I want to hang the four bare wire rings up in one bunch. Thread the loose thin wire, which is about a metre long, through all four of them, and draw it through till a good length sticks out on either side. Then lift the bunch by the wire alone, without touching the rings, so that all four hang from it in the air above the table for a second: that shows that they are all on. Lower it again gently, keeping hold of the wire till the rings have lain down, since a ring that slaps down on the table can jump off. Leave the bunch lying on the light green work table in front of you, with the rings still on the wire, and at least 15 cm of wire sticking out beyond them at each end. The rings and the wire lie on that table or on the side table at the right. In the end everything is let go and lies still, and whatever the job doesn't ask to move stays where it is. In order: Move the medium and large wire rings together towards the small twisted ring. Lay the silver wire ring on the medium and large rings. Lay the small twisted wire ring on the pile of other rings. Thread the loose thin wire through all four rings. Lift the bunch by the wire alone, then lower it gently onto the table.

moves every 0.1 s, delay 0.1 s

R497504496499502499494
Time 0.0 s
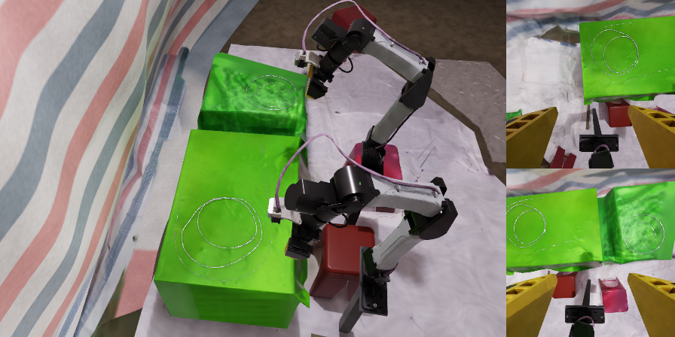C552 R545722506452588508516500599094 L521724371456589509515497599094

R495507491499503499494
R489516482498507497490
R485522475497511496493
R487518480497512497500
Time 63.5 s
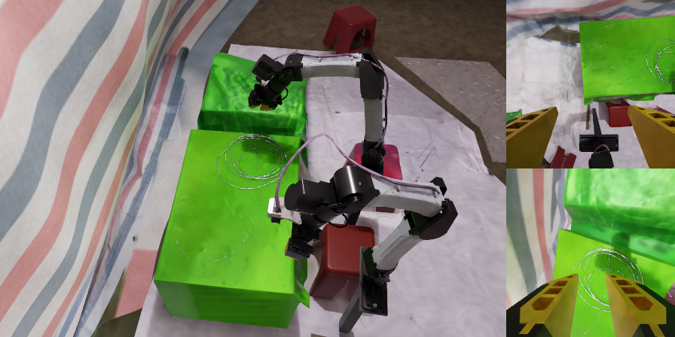C552 R503762521457589517590540519035 L521724371456589509515497599094

R499526511491497492500
R498530515490497491500
R500537517490497489500
R503538516490497488500
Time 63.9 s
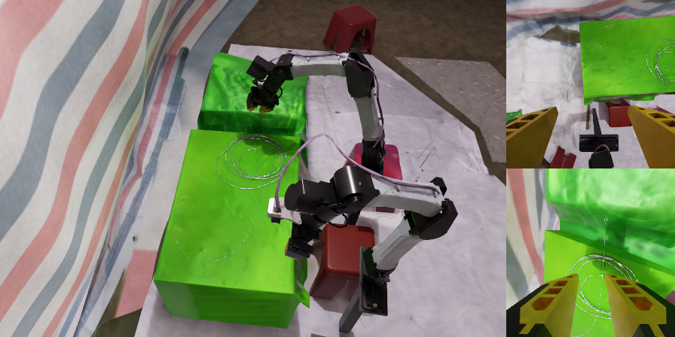C552 R502772527465593510593533517035 L521724371456589509515497599094

R503533510490497490500
R503521504492497493500
R503515502493498494500
R502512501493498494500
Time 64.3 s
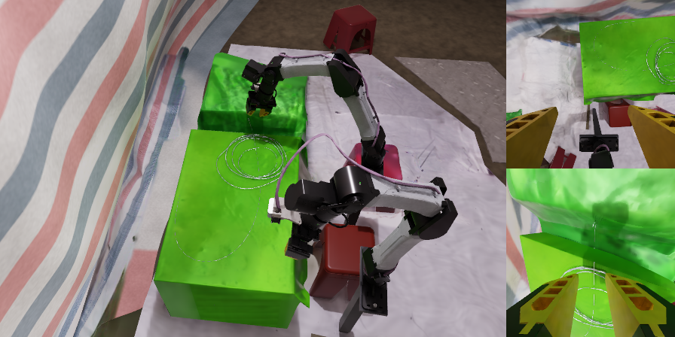C552 R502782532473596504595526516035 L521724371456589509515497599094

R501513502494498495500
R503515501494499494500
R506514499494499494500
R504509498495499496500
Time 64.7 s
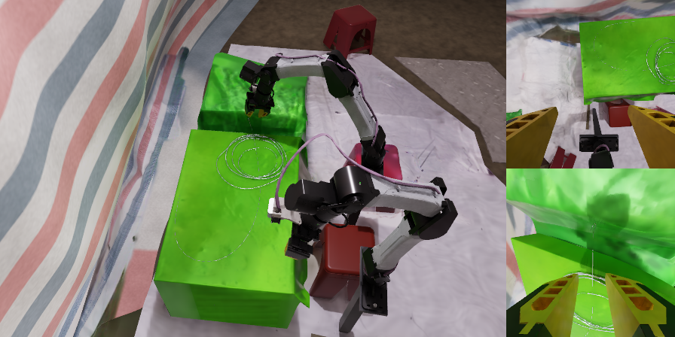C552 R501786534476597501596523516035 L521724371456589509515497599094

R504507498495499496500
R503507498495499496500
R503508499495500496500
R504509498495500496500
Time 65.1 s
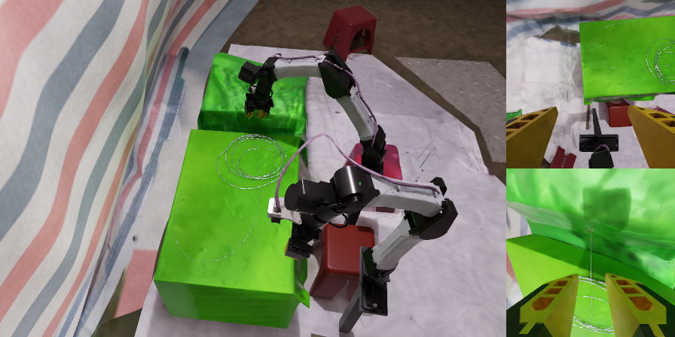C552 R501788535477597500596522516035 L521724371456589509515497599094

R505506497495500496500
R504503496496500497500
R504501496496499498500
R504501495496499498500
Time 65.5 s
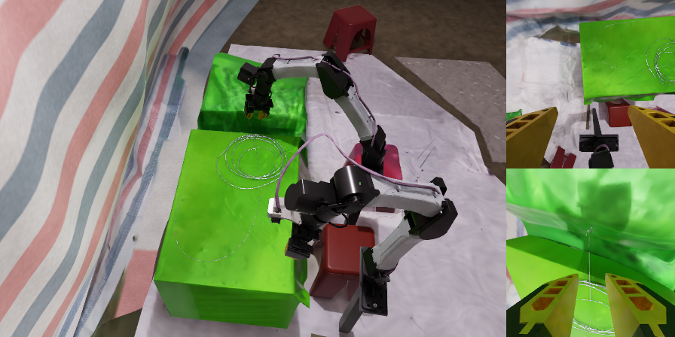C552 R501789536479598499596521516035 L521724371456589509515497599094

R504501495496500498500
R504501495496500498500
R503501496497500498500
R503501497
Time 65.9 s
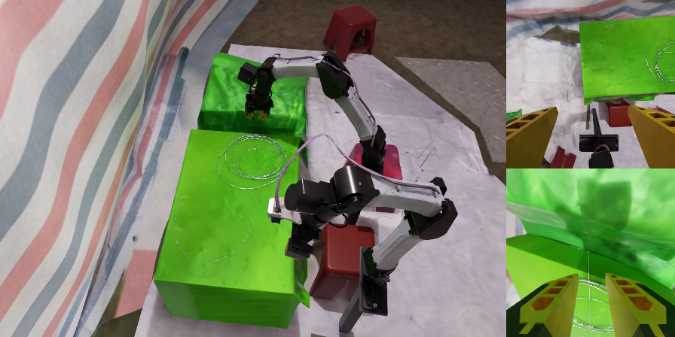C552 R501789535480598497597520516035 L521724371456589509515497599094

R502501498
hold
hold
hold
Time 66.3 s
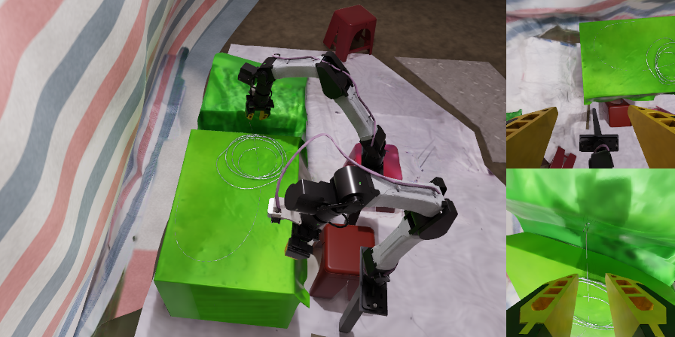C552 R502789535481598496597520516035 L521724371456589509515497599094

hold
R497505501500501500496
R495509501
R491518501500502500490
R488522500501503501492
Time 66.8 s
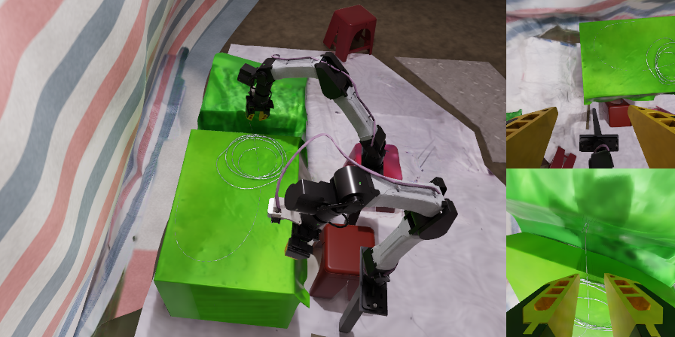C552 R502792535483598495597518515029 L521724371456589509515497599094

R486521500501503502495
R486517501501503503495
R488514501501502503495
R489512499501501502500
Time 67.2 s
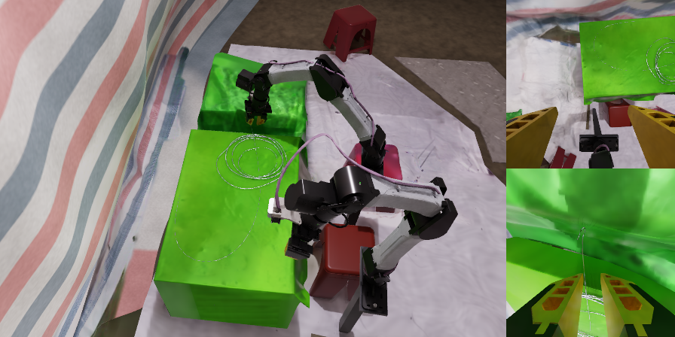C552 R500798536483598495598518513021 L521724371456589509515497599094

R490511498
R491510498
R491506498
R491505497502501503500
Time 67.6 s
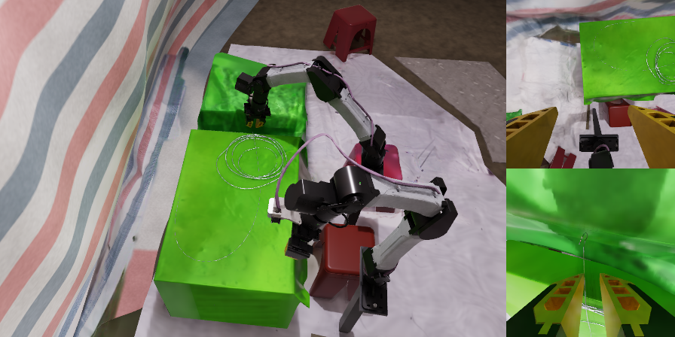C552 R500802536483598495598517512021 L521724371456589509515497599094

R490505497502501503500
R491506497
R495507495501500501480
R497507495501500500480
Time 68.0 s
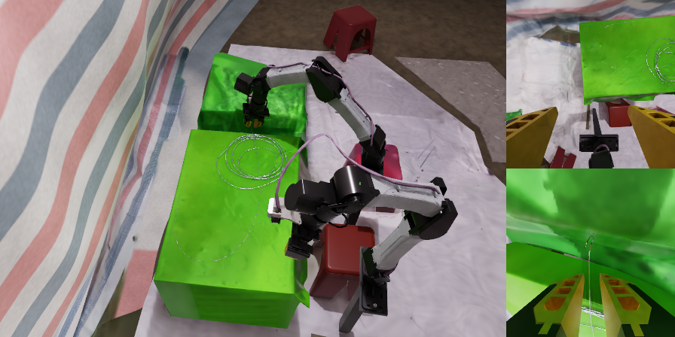C552 R498802536481598496597520511007 L521724371456589509515497599094

R498506494501500500493
R498505494
R498505494
R499506495
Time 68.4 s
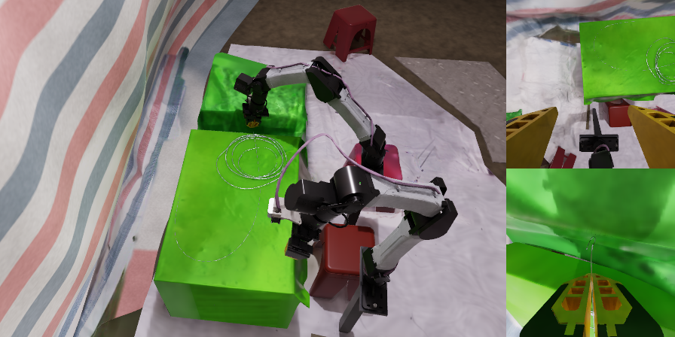C552 R497803536480598496597520511000 L521724371456589509515497599094

R500505495
R500503498
hold
hold
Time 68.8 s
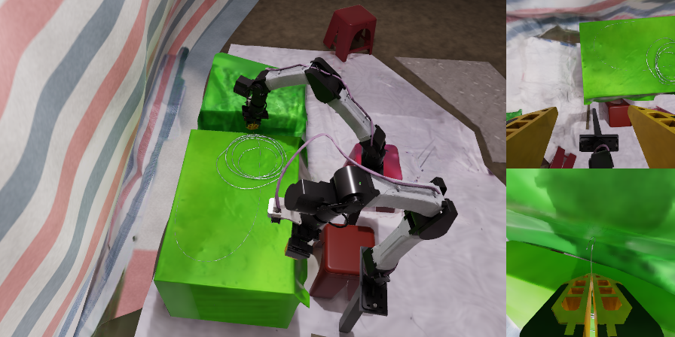C552 R497804535481598496597520512000 L521724371456589509515497599094

hold
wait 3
R501496500
R501492499502500500500
R502481499505500501500
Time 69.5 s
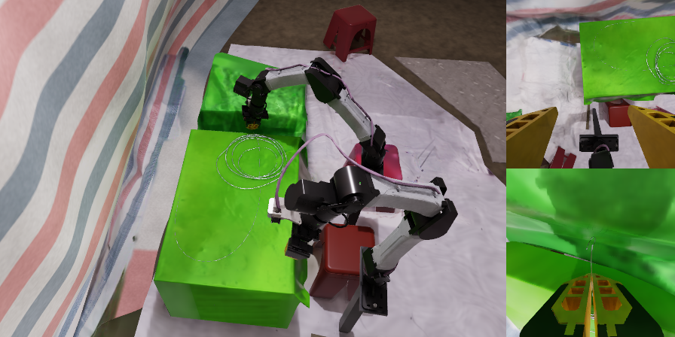C552 R497804535481598497597520511000 L521724371456589509515497599094

R502471498508500503500
R502454495512500506500
R498434495515501509500
R495420494520501513500
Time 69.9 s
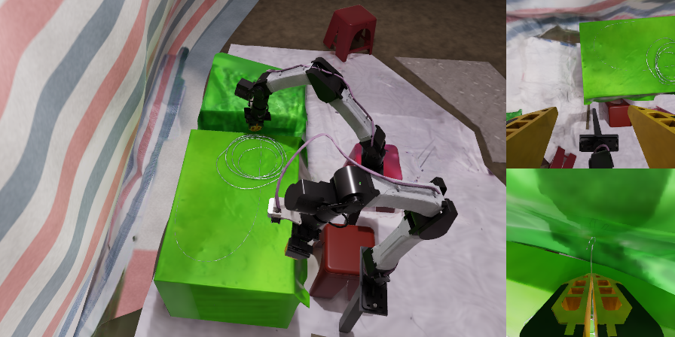C552 R501800532484599503598516513000 L521724371456589509515497599094

R495416494522502514500
R502419490523502514500
R504421488524503514500
R506421486524503515500
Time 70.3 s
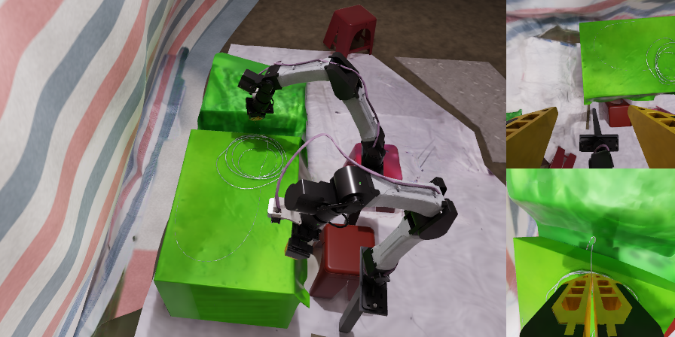C552 R501779527473594523596523518000 L521724371456589509515497599094

R505419485525503517500
R506417484524502519500
R507417483523501520500
R508416484521500521500
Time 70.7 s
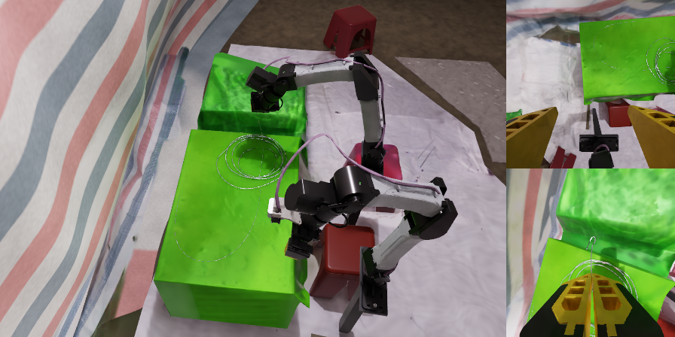C552 R502759519460582541591531526000 L521724371456589509515497599094

R508415483520500521500
R509415485517499521500
R509414486515499521500
R510413489513498521500
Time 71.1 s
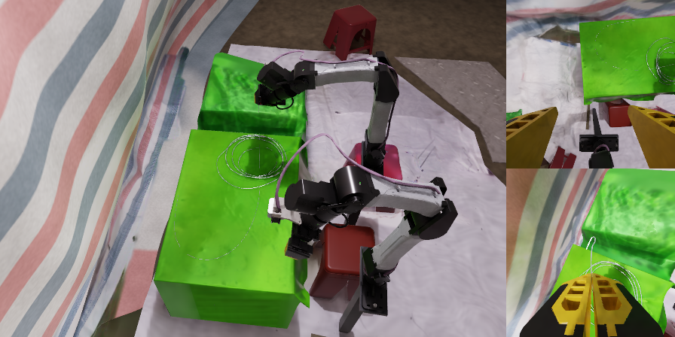C552 R504738511446567551584541535000 L521724371456589509515497599094

R510410490511497521500
R507426496509498518500
R508425498507497517500
R510425498506496516500
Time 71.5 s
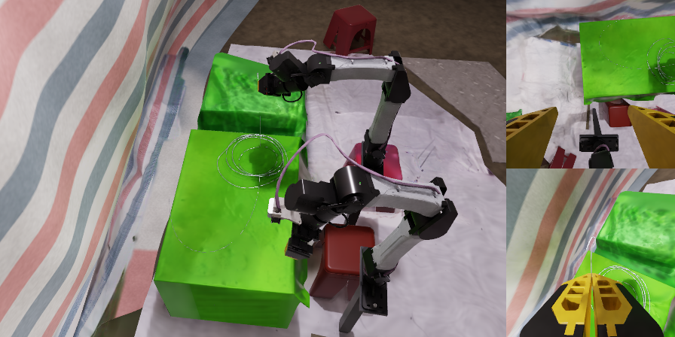C552 R505721508436556553577549541000 L521724371456589509515497599094

R509423497505495517500
R512423496504495516500
R513436497504495513500
R512448497503496511500
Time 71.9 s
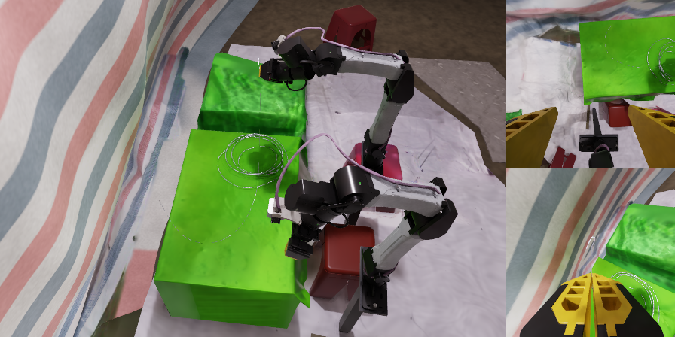C552 R505705508429546553569556545000 L521724371456589509515497599094

R511465497502496508500
R509473497501497506500
R509474497501497506500
R509474498501498507500
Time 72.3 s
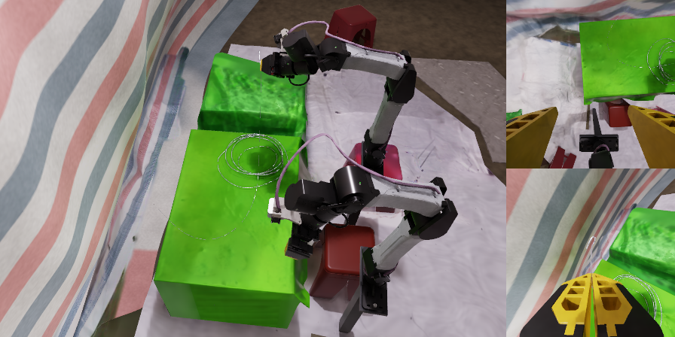C552 R506702507428545552569556547000 L521724371456589509515497599094

R508474498501498507500
R508474498501498507500
R507476498501498507500
R506481499501499506500
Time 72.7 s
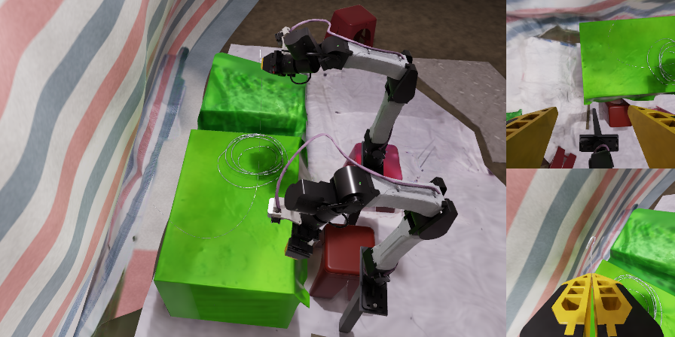C552 R507698507426542552566558548000 L521724371456589509515497599094

R502490499500499503500
R497497499
R495502499
R495505500
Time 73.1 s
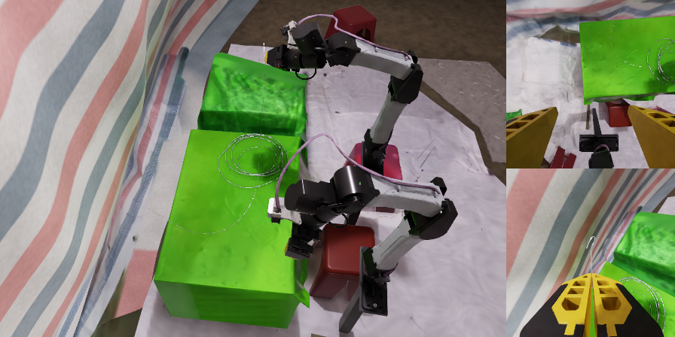C552 R509694507424539551564560549000 L521724371456589509515497599094

R495505500
R496505500
R496505501
R498503501
